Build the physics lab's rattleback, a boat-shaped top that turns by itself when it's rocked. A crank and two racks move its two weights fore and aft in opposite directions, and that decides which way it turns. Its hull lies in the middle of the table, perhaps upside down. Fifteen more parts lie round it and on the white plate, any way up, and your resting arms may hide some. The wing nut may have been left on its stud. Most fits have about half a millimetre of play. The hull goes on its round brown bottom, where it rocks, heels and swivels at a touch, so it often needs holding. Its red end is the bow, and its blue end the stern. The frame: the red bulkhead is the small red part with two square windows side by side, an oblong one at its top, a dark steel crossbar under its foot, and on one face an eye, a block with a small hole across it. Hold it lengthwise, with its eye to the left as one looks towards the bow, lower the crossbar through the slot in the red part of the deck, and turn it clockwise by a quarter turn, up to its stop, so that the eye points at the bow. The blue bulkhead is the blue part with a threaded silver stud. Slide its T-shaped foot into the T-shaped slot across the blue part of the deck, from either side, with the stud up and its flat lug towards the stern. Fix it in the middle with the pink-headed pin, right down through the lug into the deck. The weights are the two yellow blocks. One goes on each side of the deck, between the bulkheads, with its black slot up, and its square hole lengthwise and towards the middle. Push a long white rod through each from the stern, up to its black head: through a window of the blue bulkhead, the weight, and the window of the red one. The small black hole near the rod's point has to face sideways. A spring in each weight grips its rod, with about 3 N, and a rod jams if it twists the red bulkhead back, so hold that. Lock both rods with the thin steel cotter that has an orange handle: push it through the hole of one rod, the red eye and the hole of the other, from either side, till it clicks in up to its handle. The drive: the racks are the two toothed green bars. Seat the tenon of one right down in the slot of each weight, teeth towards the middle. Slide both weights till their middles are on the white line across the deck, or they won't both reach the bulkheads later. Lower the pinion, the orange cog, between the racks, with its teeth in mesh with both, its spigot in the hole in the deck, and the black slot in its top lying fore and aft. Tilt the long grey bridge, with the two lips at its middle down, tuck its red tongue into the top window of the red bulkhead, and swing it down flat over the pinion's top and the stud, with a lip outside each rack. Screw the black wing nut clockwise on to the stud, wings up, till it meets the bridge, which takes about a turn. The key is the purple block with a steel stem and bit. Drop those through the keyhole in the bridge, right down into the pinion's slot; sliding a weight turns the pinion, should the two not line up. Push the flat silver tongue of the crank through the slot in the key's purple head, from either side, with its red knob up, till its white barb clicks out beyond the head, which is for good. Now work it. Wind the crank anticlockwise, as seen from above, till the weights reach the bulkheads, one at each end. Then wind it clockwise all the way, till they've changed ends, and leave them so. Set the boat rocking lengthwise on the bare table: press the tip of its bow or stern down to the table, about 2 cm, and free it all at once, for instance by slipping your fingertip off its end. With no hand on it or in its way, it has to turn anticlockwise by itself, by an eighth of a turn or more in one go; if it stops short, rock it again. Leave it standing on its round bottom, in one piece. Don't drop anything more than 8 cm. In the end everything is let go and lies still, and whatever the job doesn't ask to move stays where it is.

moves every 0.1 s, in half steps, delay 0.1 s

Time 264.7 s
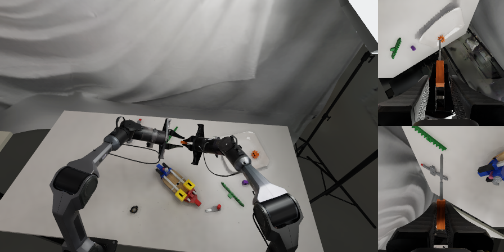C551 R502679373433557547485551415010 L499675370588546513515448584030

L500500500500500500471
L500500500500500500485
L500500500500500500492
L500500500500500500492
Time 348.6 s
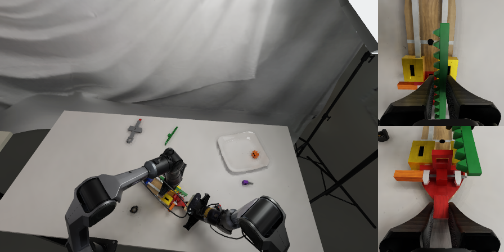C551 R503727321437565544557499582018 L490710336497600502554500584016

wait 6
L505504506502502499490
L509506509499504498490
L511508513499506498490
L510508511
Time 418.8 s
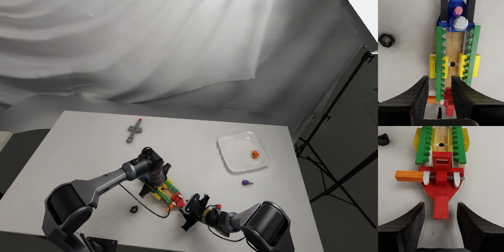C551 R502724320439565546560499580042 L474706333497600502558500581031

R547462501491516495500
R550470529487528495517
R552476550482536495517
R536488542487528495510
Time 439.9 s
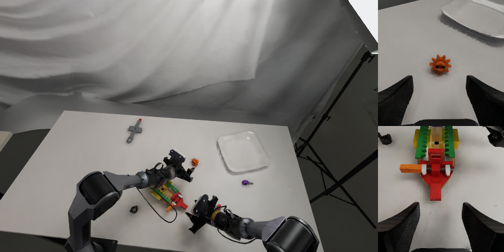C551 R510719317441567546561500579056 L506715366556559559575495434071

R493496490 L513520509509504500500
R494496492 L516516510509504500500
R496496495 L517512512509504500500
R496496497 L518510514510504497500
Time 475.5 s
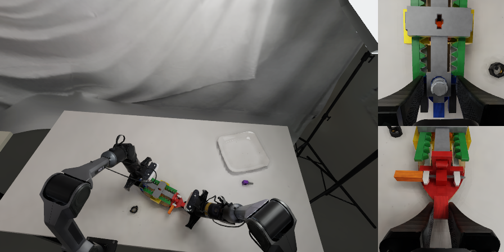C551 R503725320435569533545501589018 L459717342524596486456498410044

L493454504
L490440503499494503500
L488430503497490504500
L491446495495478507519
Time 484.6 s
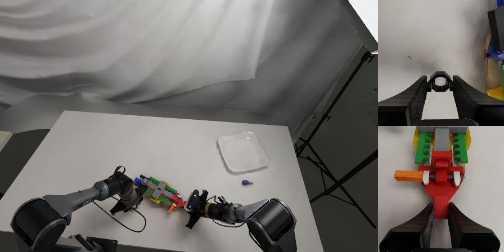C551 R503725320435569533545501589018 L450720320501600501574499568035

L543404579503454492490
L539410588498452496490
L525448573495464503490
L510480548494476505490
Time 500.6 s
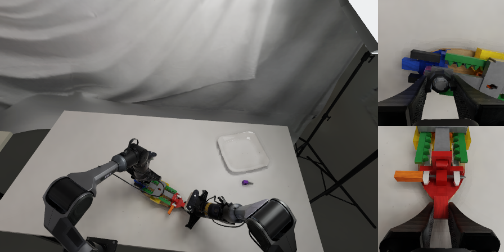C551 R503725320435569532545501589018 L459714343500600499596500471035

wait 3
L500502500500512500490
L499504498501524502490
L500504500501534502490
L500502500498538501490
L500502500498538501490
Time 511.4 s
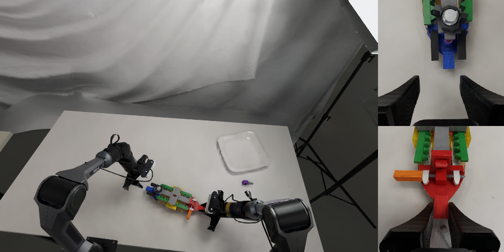C551 R521726318432569523533501594018 L458715343528595489464500407054

hold
hold
L505510491501498502490
L508520480502496504490
L509528473502494504494
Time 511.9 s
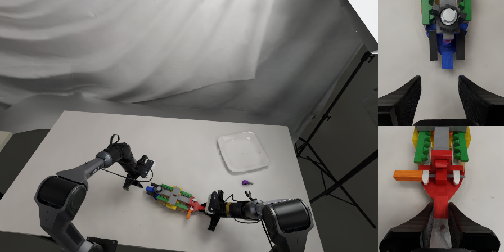C551 R521726318432569523533501594018 L458716343528595489465500407048

L511526472502492504500
L509514482503494501500
L510510493
L510508497
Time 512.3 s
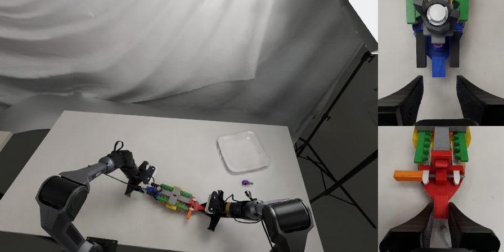C551 R521726318432569523533501594018 L458721339526596490467499405045

L510510497
L510508497
L508510498
L507514496
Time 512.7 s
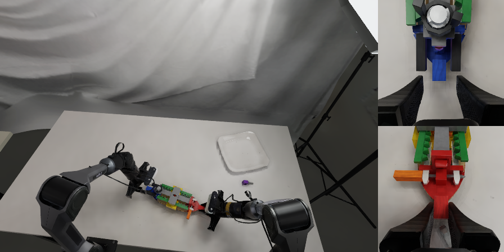C551 R521726318432569524533501594018 L459722339527596491469500405045

L508518494
L508516494
L506510495
L505504496
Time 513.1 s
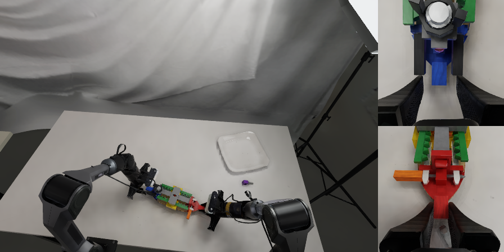C551 R521726318432569524533501594018 L460725339527596492469500405045

L505502496
L505502496
L503502496
hold
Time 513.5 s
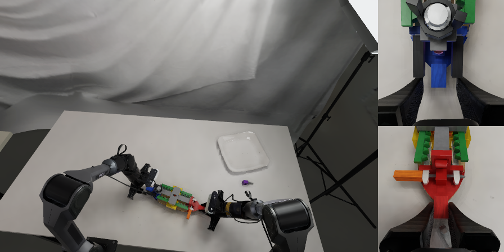C551 R521726318432569524533501594018 L460725338527596491468500405045

L500500500500502500463
L500500500500502500463
L500500500500502500477
L501500497498502501490
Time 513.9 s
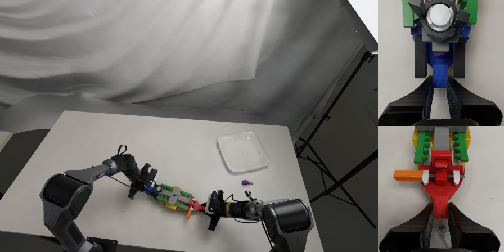C551 R521726318432569524533500595018 L461725339527596492468501405018

L501500497498502501490
L499500498498500501490
hold
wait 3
R500500500498500501526
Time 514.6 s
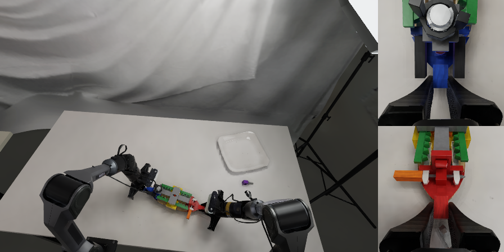C551 R521726318432569524533500594018 L461725339527596492468501405018

R500500500497500499526
R501502497499498498519
R501512479498492496500
R500514478499490494500
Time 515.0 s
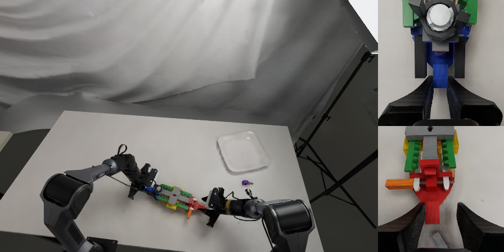C551 R521724321431567527538501593042 L460725339527596492469500405018

R501514479499490494500
R502512481498492496500
R513496480498494496500
R524478481
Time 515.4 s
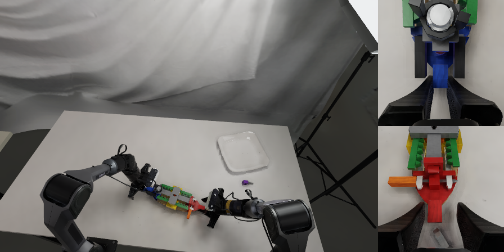C551 R521724320431568525535500594042 L460725339527596492469500405018

R536460496505502496500
R541450511510506493500
R537454535521508488513
R536460556530510483513
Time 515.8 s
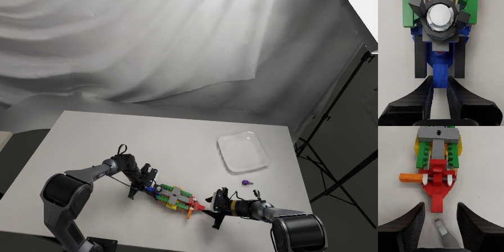C551 R525718319432568527533496594045 L460725339527596492469500405018

R536464578539512479507 L502498495500496500490
R538464591542514477500 L505498491500490500490
R543466597540516473500 L508500485500484500490
R546468598537518471500 L510500480500480500490
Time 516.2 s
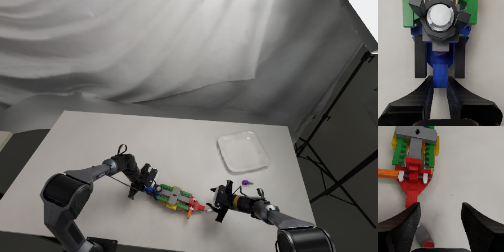C551 R531714328441569542535475590054 L460725338526596492470500405018

R533476571525514479500 L512500483502482499490
R536480569522514476500 L517498480501478497490
R542480573523514473500 L522498476503472496490
R538482564518512478500 L520496481503476496490
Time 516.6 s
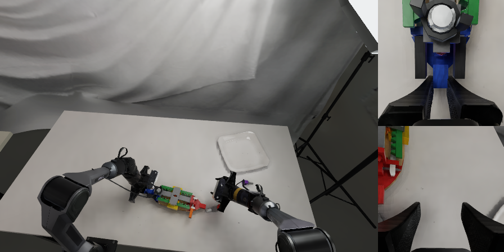C551 R536711339453569555535458584054 L461726335525596493477499403018

R543486566515512472500 L526496476503468496490
R550486569515514468500 L533496473502462495490
R541488556512512474500 L530496479502466495490
R548488557510514471500 L535494476504460494490
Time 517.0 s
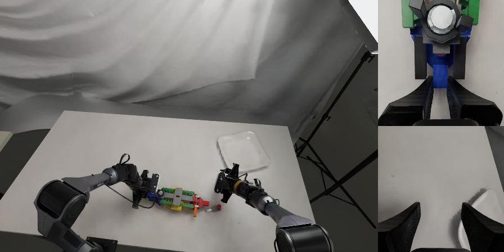C551 R543710349467570563531445577054 L463726330525597496490498400018

R553486559509516469500 L540492473506454495490
R562484563507518461500 L553492467506448495490
R566482561503520456500 L557492467505444493490
R565486551497520457500 L558492474507446492490
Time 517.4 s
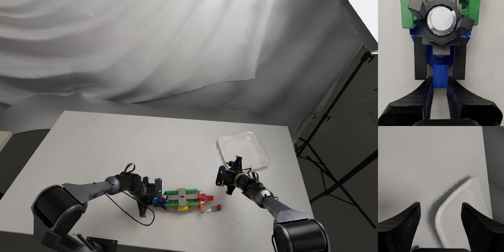C551 R551708357484572568524436573054 L468726323524597500511497401018

R563486543494518456500 L558490478509446491490
R559488529488516457500 L558490487509452491490
R554488520482514458500 L559488493511456490490
R543492506473510462500 L555488500511462490490
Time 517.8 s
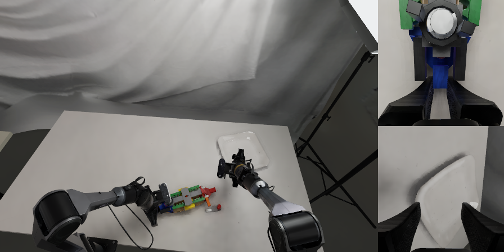C551 R561707364507576565513435575054 L475727316521598505535497406018

R533496495468508467500 L555486504512466488490
R521498483463504474500 L556486510511472486490
R510500475460502477500 L556486515511476486490
R500500469456500484500 L550486520510482484490
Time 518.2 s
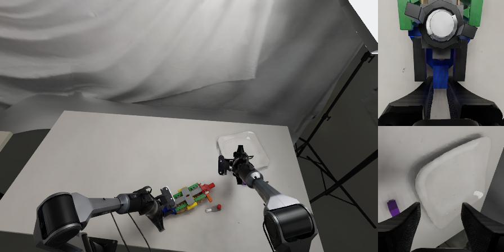C551 R566706363523583551503447585054 L478727312516598509549500413018

R490502462454496487500 L545486523512488483490
R493508459453496490500 L539484525511492481514
R494514456453498490500 L539484525509494482506
R507524456453504490500 L537484526516496470500
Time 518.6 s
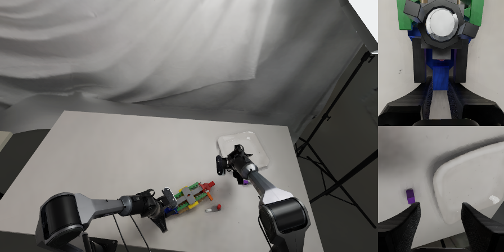C551 R565707358529591531497469595054 L480727312516598511552501415023

R517530458455508491500 L530484521522496463500
R515522468468508494500 L528484520522496463500
R518522478478508495500 L528478520519496466500
R518520487487508495500 L527476518516496470500
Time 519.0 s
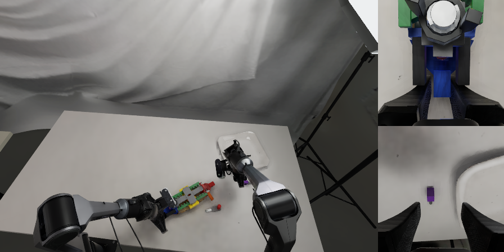C551 R567712352534593511496490599054 L481728313526595517552501415024

R517520489489508496500 L526476516515496472500
R515518490492508497500 L524474517514496473500
R516514492492508497500 L523476515513496476500
R516514492494508496500 L523476515514496478500
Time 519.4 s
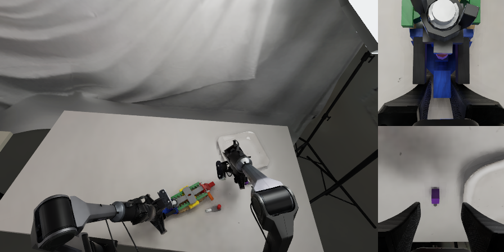C551 R568715351536593505498495600054 L481728313533592521553501415024

R517514489494508496500 L521476516512496479500
R515512490494506496500 L520476514512496479500
R513508491494506496500 L520476514511496481500
R512504492496506495500 L520476514517498472500
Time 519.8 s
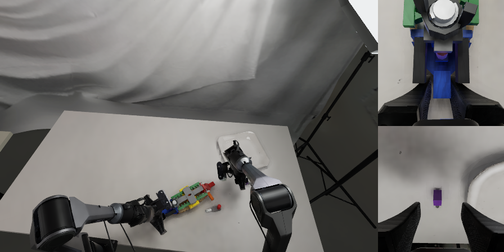C551 R570717350536593503499497600054 L482728313537590524553501415024

R510500493496506497500 L519474515524498459500
R511498495496504497500 L519472515529498450500
R510498493496504497500 L518470514531496449500
R508498494496506497500 L514474511520496463500
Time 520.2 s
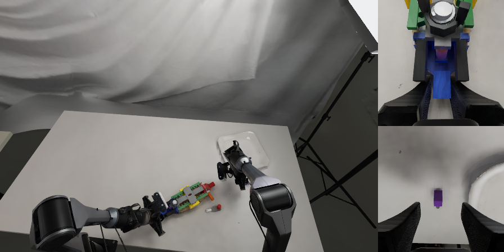C551 R570718350537593502499498600054 L483727314551580533552502415024

R507498496 L512480510513496476500
R504498500 L509484509506496486484
R502498504 L506484508504496489484
R499498503 L509484509504496489491
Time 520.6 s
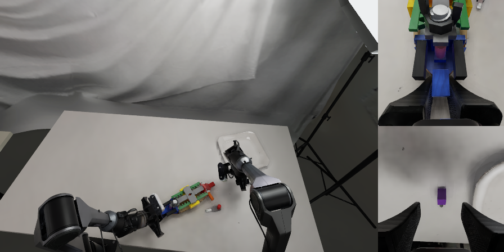C551 R571718349538593499501500600054 L483727314557573537553501415018

L509484509504496489491
L509484509505496491491
L509484509503498492490
L506486508504498494490
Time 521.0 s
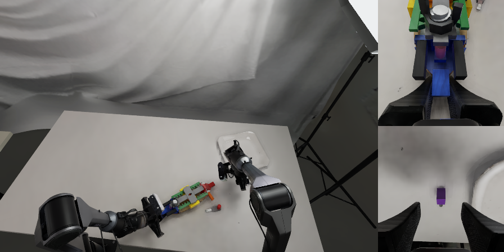C551 R571718349538593499502500600054 L483726314558573537553501415018

L508486507504498494490
L506488508504498494490
L505490506
L505490506
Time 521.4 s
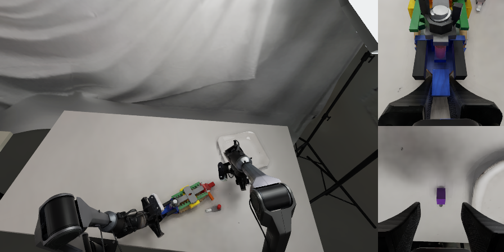C551 R571718349538593499502500600054 L483726314558572537553501415018

L505490506
L504492505
L504492505
L504494505
L504496505
L504496503
L504496503
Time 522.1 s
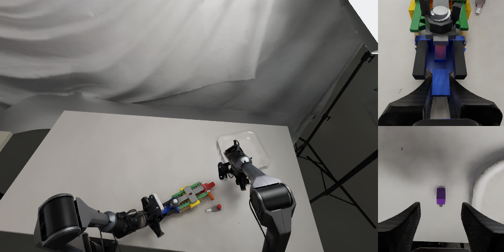C551 R571718349538593499502500600054 L484726314559571538553501415018

L504498503
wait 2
R507516501500498500486
R513530503500496500486
R514536502500496500492
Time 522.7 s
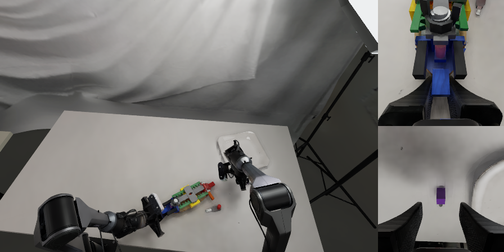C551 R571718349538592499501500600046 L484725314559571538553501415018

R516540501
R515536499
R514532497
R512522497
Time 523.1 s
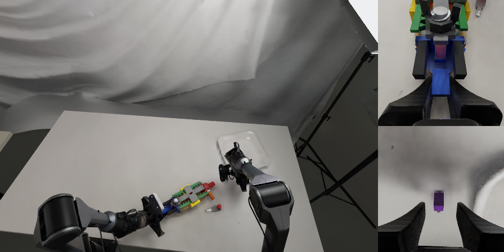C551 R573723350538592500500500600041 L484725315559571539553501416018

R510522497
R510522497
R510524497
R511526495
